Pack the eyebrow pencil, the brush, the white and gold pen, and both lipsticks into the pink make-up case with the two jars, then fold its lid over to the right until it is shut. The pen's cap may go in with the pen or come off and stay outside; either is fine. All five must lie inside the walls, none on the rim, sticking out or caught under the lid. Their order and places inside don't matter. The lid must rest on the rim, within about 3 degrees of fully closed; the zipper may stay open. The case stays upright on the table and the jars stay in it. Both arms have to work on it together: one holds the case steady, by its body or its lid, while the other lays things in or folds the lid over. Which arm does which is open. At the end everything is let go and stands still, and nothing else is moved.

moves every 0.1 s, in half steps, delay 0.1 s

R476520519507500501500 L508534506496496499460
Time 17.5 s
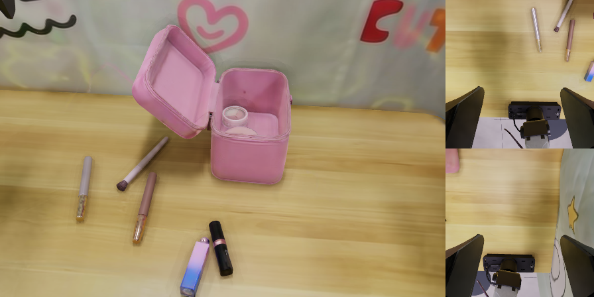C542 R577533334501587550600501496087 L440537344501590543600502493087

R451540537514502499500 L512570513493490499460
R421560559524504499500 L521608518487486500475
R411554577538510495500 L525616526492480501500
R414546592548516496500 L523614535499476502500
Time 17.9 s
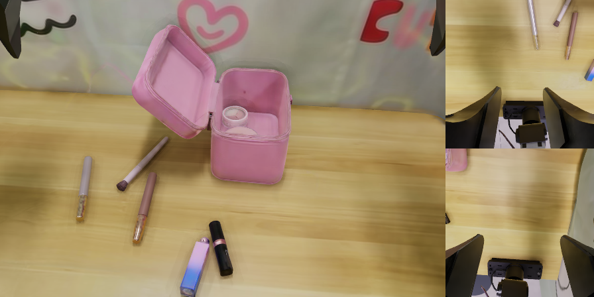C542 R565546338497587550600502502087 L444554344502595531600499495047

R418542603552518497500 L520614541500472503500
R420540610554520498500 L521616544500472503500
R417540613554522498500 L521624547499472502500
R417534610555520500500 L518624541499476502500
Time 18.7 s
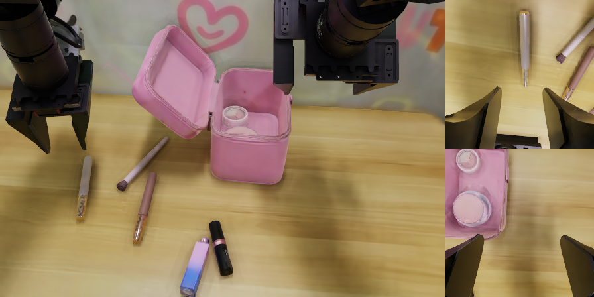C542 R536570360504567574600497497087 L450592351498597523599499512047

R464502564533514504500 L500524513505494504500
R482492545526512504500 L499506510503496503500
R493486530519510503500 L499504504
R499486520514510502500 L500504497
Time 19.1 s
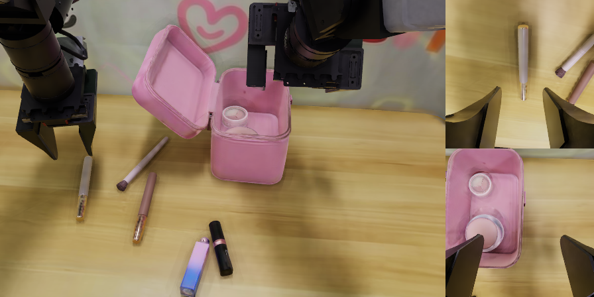C542 R531572366505559580600499494087 L450594353498596526599499513047

R500490513510508501500 L500504494497496503500
R499494510507506501500 L500504494497496503500
R499496510506506500500 L500504494
R499498507 L498504496
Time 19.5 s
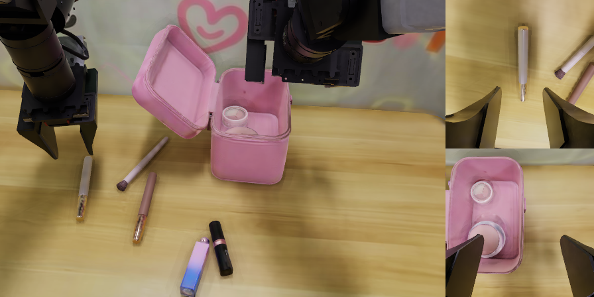C542 R531571367507557582600500492087 L450594353496596526599500515047

R500500506 L498504496
L500504494
L500502494
hold
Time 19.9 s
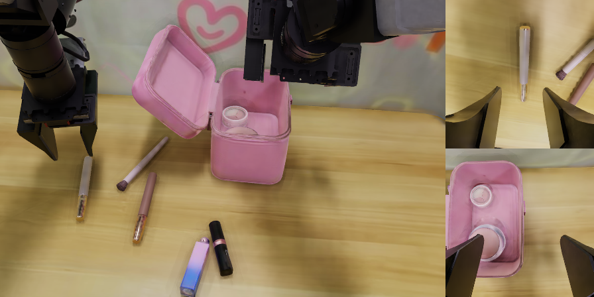C542 R531571368508556583600499490087 L450595352496597525599500516047

hold
hold
hold
R501528498500498500460 L504526495
R503558497500500500460 L506556492
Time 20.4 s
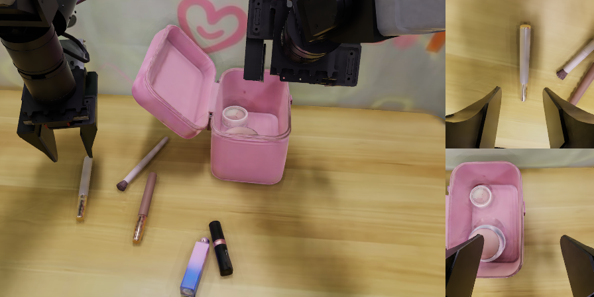C542 R531571368508555583600500490072 L450596352496597525599500515047

R504582495500500500462 L507570495
R501584498500500500484 L505570507
R498558506503500503491 L503554521508500499500
R495534512507500504500 L502540525510500501500
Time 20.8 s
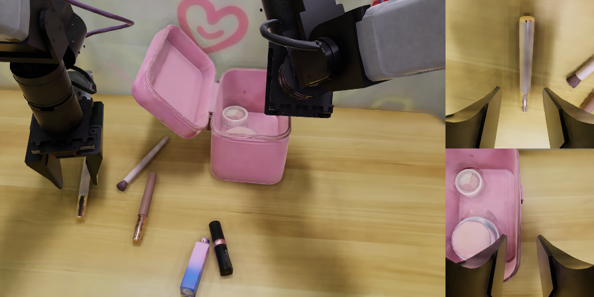C542 R532586366509559580600497490033 L451608348496598521599501515047

R495512512509500505500 L502522525510500501500
R498502509506500505500 L502508523508500499500
R499498504 L501502517506500500500
L500502513
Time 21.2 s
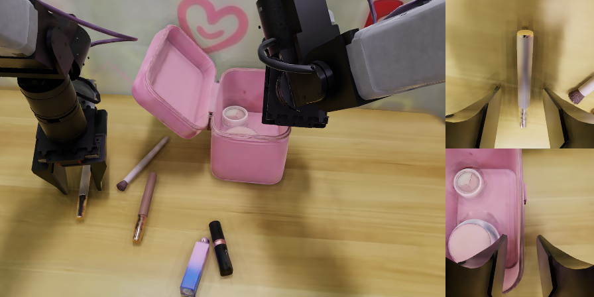C542 R532587367508556582600499490033 L451610350496597523599501515047

L499502510
L499502510
L501500508
R500504497 L501500508
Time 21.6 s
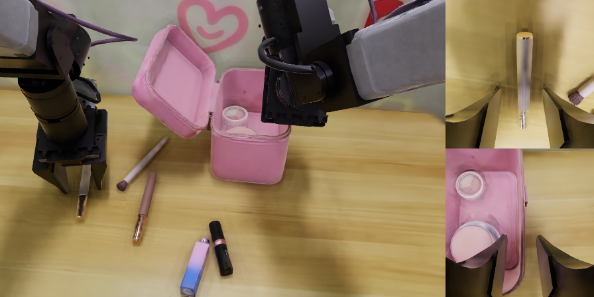C542 R532587367508556583600500490033 L451610350496597523599501515047

L501500508
L501500508
L501500508
L501500508
R497498500500498500467 L501500508503500500460
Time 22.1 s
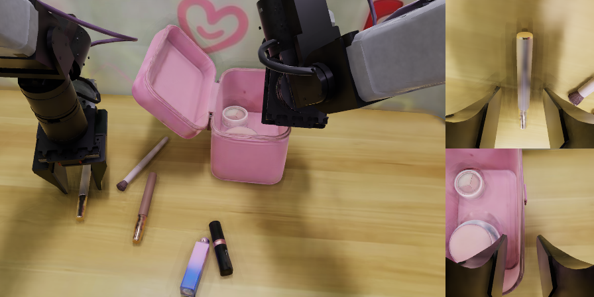C542 R532588367508556583600500490033 L451610350496597524599501515047

R498500499500498500467 L501500508503500500460
R500498500500498500485 L499500504502500501472
L497498497499500502488
L497498497499500502489
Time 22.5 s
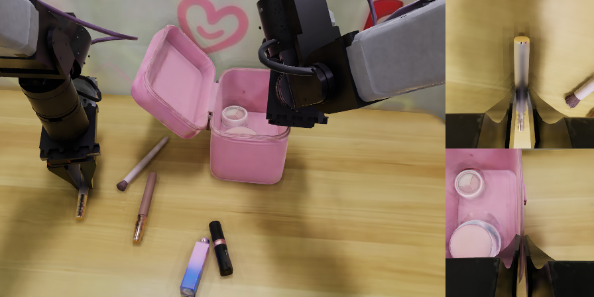C542 R532588367508556583600500490005 L451610351497597525599500515013

L498498499499500502489
L500460500
L502422501500500500490
L515372504500504494490
L525334498498506490490
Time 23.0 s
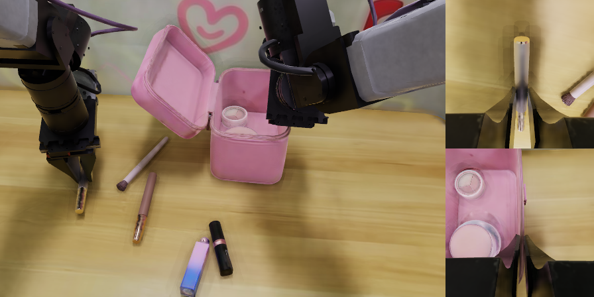C542 R532588367508556583600500490005 L451604354496596526599500515013

L541314492497508485490
L552314481493510481490
L568328469488512477490
L579338465484512473490
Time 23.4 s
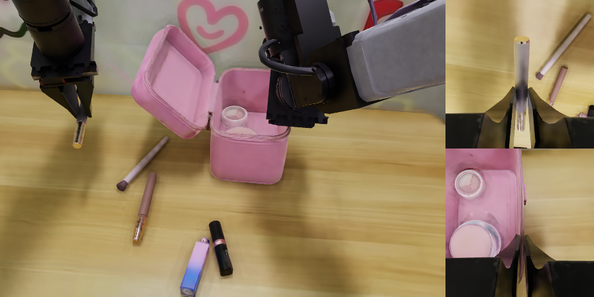C542 R532588367508556583600500491005 L457575362501594534599495511013

L598362471479514472490
L613388478475514471490
L632434483475514471490
L642462490475512471490
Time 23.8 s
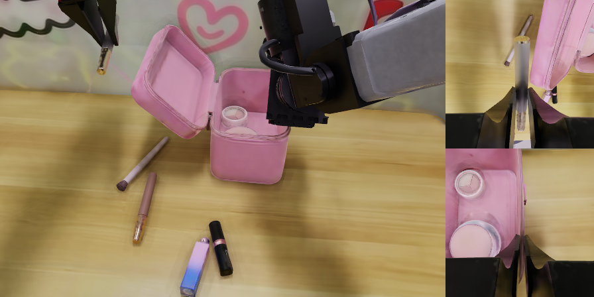C542 R532588367508556583600500491005 L473554369514593534599484502013

L647500496478508471490
L650526509482506472490
L640552514485504474490
L637560527494504474490
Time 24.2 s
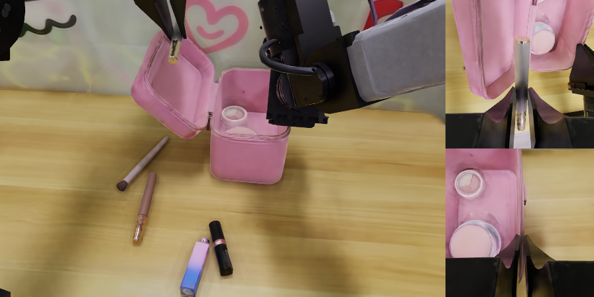C542 R532588367508556583600500491005 L495560371524594525597475499013

L617560529498502475490
L599560526502500476490
L569554514501500480490
L552548507500500484490
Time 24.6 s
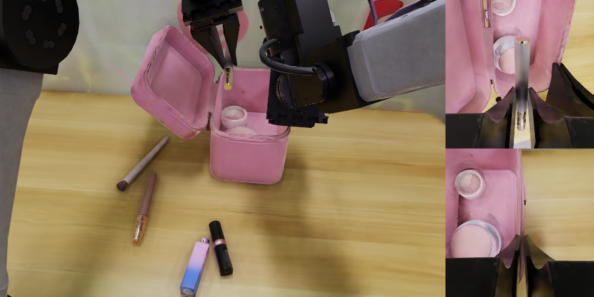C542 R531588367507556583600500491005 L509572375530592524595470498013

L537522505500500487490
L527504502500502487490
L519496496499502489490
L515494492498502490490
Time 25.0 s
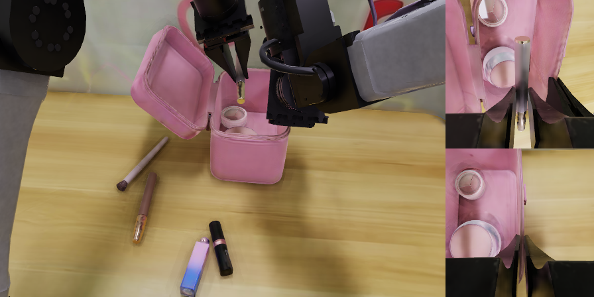C542 R531588367507556583600500491005 L512576377532591526595468498013

L513496488496502492490
L513494485496504492490
L512492486495504493490
L509488489497502495490
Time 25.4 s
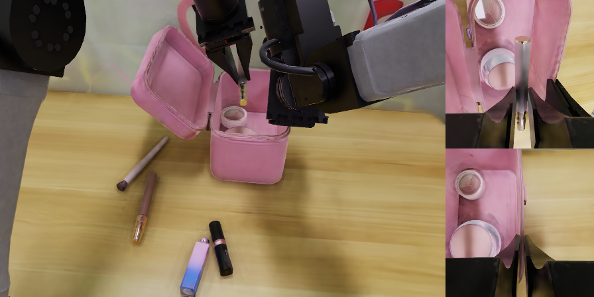C542 R531588367507556583600500491005 L513577376534591525594466498013

L505486494
L501488496
L498488499
L498490499
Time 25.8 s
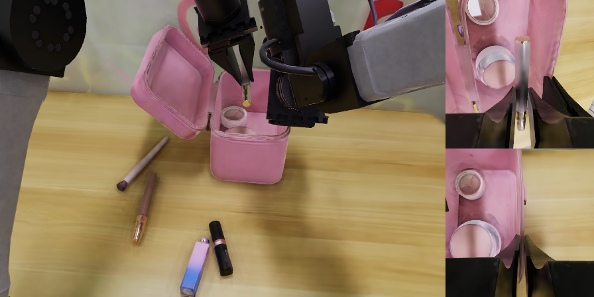C542 R531588367507556583600500491005 L514577376535591523593464498013

L498490499
L498490499
L498492499
L497494500
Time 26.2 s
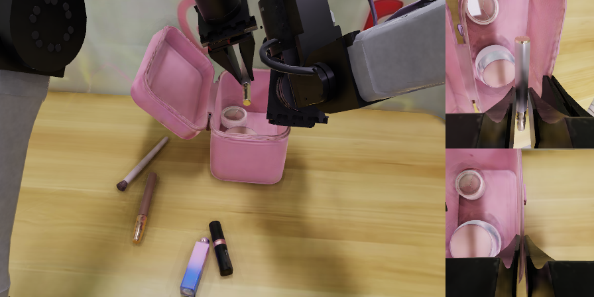C542 R531588367507556583600500491005 L514576376535590524593464498013

L498496499
hold
hold
hold
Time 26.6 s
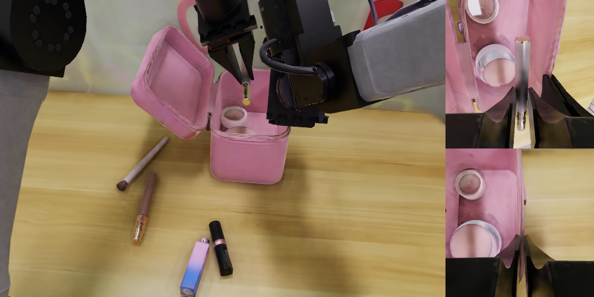C542 R531588367507556583600500491005 L514576376535591523593464498013

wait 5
L500528500502500504490
L501558498504498508490
L508586496503498515490
L516600500504496519490
L517590511507496516490
L511592518505494512490
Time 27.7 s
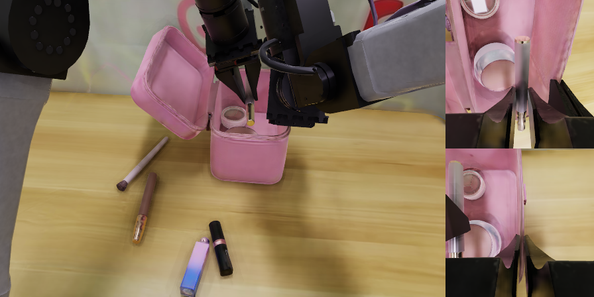C542 R531588367507556583600500491005 L517584372531592523595469497013

L499580520502494510490
L492572519499494510490
L491564514498496509490
L489560509497496510490
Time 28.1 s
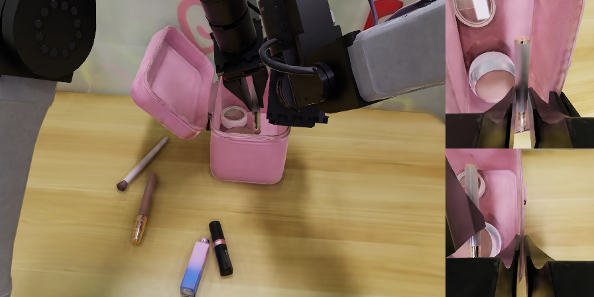C542 R531588367507556583600500491005 L519587373530592526595470497013

L489560507495496509490
L488560505495496509490
L489554504494498508490
L492534504496498505490
